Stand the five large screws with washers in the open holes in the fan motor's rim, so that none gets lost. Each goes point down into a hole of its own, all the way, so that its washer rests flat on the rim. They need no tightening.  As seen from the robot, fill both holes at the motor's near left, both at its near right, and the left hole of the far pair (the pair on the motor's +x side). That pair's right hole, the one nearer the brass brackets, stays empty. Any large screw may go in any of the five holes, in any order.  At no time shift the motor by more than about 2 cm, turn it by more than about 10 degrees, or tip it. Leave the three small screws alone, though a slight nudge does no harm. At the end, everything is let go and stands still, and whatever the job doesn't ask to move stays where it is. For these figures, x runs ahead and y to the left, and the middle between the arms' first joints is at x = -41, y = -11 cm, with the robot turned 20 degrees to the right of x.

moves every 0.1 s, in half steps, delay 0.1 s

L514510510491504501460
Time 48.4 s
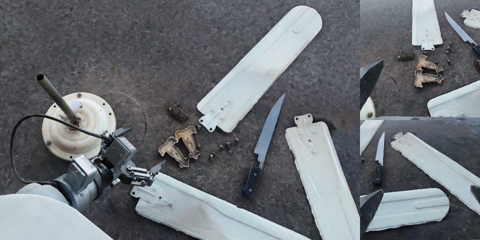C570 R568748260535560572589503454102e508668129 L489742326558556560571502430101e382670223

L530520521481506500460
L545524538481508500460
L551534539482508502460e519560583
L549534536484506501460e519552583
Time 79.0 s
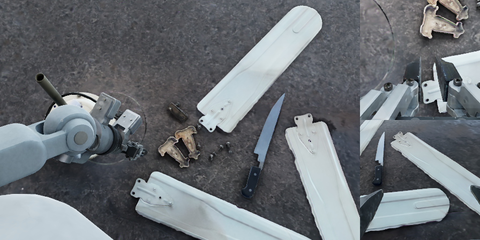C570 R568748260535560572589503454102e508668129 L483778331539592511581473447017e380678279

L545506512490504504500e529490591
L541510512492504505500e535490582
L554516506484506505500
L570514513483506504500
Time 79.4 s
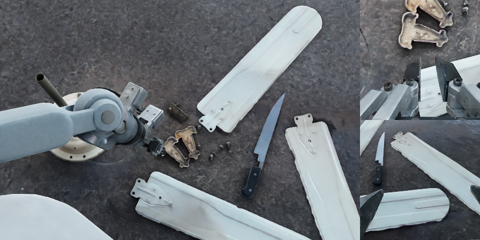C570 R568748260535560572589503454102e508668129 L495780331537593500580469448017e389677297

L568516518484506505500
L567516517484508508500e590470611
L548512519488506507500e575470588
L546512523490504506500
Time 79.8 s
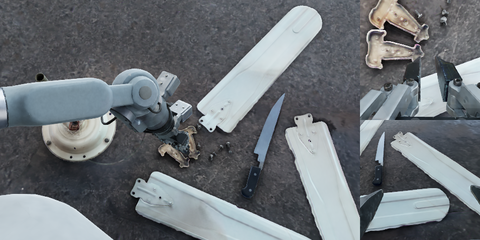C570 R568748260535560572589503454102e508668129 L509783333533593486579464450017e405675316

L552518515485504510500
L555516520488506510500e615448584
L544516529493508511500e617442573
L530518528498506515500
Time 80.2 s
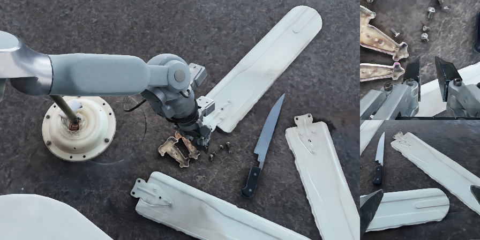C570 R568748260535560572589503454102e508668129 L520785333528592474579462451017e424668331

L526516526504504517500
L525514520509504518500
L521512515513504518500e570482510
L524508511520502516500e565480509
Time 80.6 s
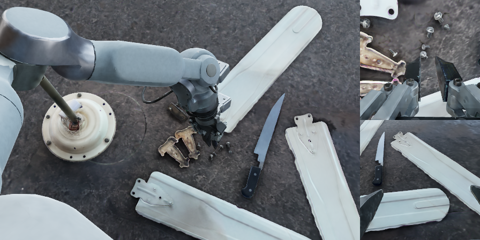C570 R568748260535560572589503454102e508668129 L526789337516596476581473448017e441663336

L514508515526502519500
L511504502515502512500
L513504494513504509500
L509506506518502510500
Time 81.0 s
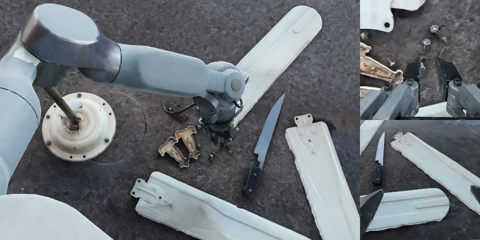C570 R568748260535560572589503454102e508668129 L529790338507599488583487445017e451661337

L512504500511502507500e536488501
L511504498508502505500e534486502
L506506510510500505500
L503508505
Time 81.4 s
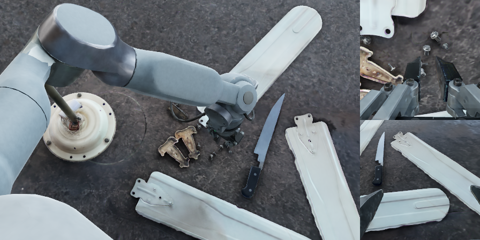C570 R568748260535560572589503454102e508668129 L531791339501600497583497444017e457660336

L504508500
L498508501
L498506497
L500504496
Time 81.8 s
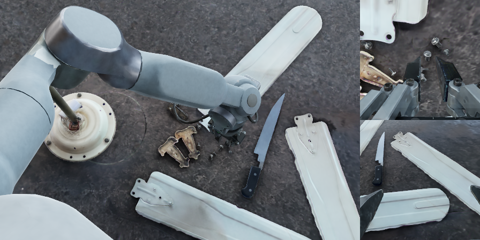C570 R568748260535560572589503454102e508668129 L532792341500600500583500444017e460660335

L500502496
L500502496
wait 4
L500506500500500500505
L499512498499502498505
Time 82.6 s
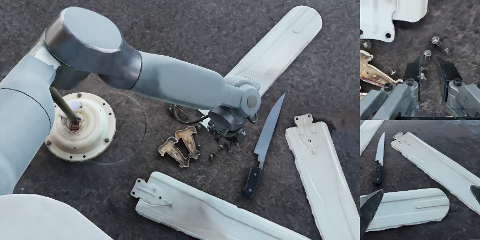C570 R568748260535560572589503454102e508668129 L531792340500600500583500444017e460661335

L499516498
L497512502
L497512502
L498512504e515496498
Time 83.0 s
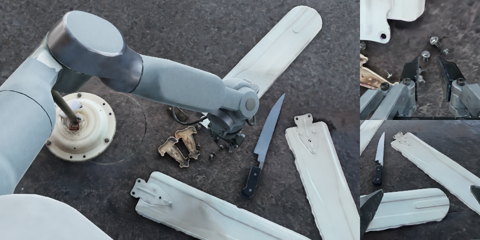C570 R568748260535560572589503454102e508668129 L532795340501600499582499443021e460662334

L497510502e516494499
L500506507
L503504508
L502504506
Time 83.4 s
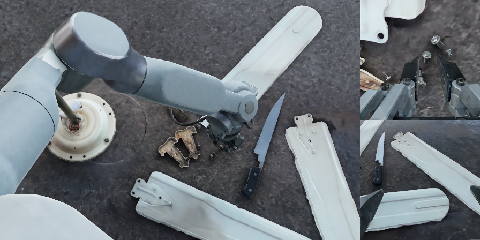C570 R568748260535560572589503454102e508668129 L531797339500600499582499443021e462661334

L500504504
L499504503
hold
hold
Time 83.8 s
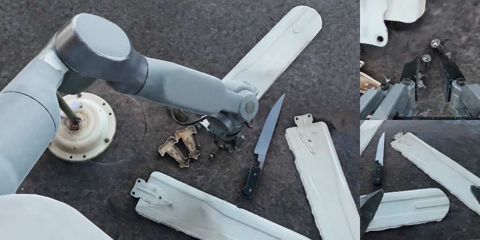C570 R568748260535560572589503454102e508668129 L532798340501600499582499443021e463662334

hold
L498500501501498502479
L498500501501498502479
L500500500500500500488
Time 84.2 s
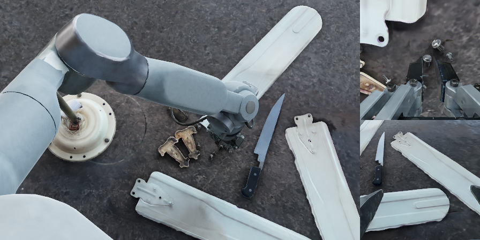C570 R568748260535560572589503454102e508668129 L531798340500600500583500444011e463662334

L498500501500500500491
L499500503500500500491
L498498501500500500491
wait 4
L501494502
L501490502
L501482502
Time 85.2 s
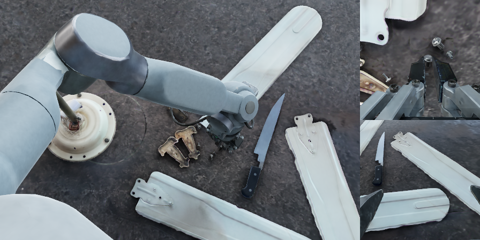C570 R568748260535560572589503454102e508668129 L531797340500600500582500443010e462661334

L503476501
L493472500509500487491
L483472499517502478491
L462480484516506473491
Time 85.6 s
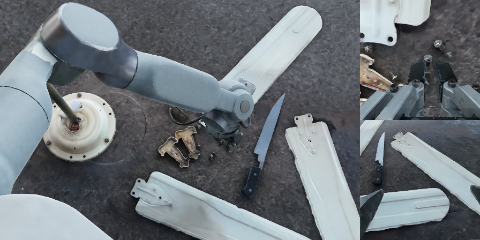C570 R568748260535560572589503454102e508668129 L530793342506600506583498444010e456659337

L460482474517506470491
L442486473520504471491
L432488467520506471491
L426490466516506473491
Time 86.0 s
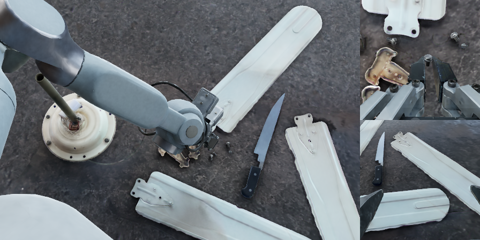C570 R568748260535560572589503454102e508668129 L521788342528594522580490441010e436655340

L424492470516504476491
L445496476509504485491
L445496476509504487491
L442486487514502481491e430502476
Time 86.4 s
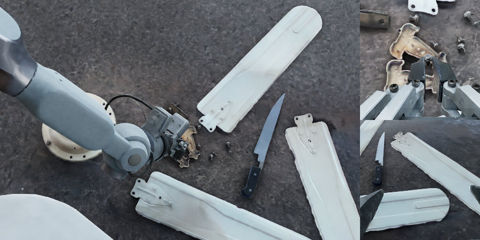C570 R568748260535560572589503454102e508668129 L508786339543585532576485437010e419654337

L423496480512502485491e427504471
L425498479510502486491
L433492483512502485491
L423494483511502488491
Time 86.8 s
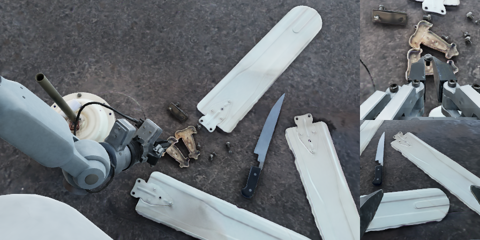C570 R568748260535560572589503454102e508668129 L496782338554574540573483434010e407654333

L450500484506502494491e455502474
L450500489504502495491e450502470
L443490496508500490491
L419496495510500494491
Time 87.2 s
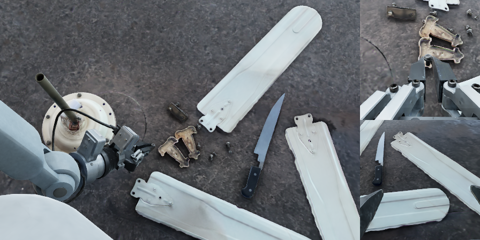C570 R568748260535560572589503454102e508668129 L485780336560568543571481432010e398653328

L450500492505502497491
L450500492503502498491e460496471
L441492493506502494491e450492463
L417496493507500496491
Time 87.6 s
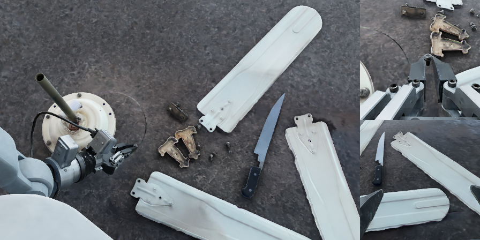C570 R568748260535560572589503454102e508668129 L476778335563563545569481430010e392652324

L422496493508502497491
L424494492508502497491
L438498496
L440500498506498501491
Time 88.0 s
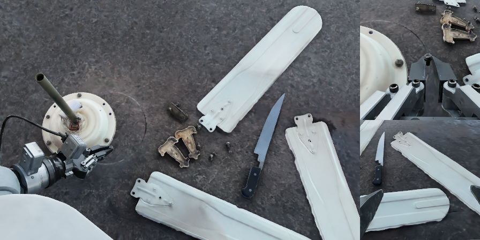C570 R568748260535560572589503454102e508668129 L461776333566558547567483428010e380650315

L444494498507500500491
L432498493507498503491
L437498497507500503491
L448500497508500502491
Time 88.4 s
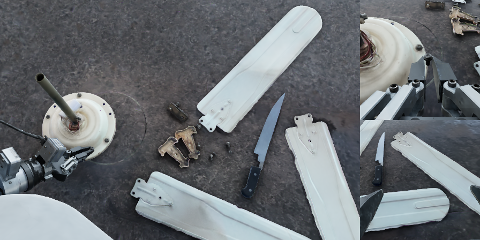C570 R568748260535560572589503454102e508668129 L449775332566556550567487427010e371648303

L455502496510498501491
L459504495512496500491
L460504500513496501491
L463504502515496498491
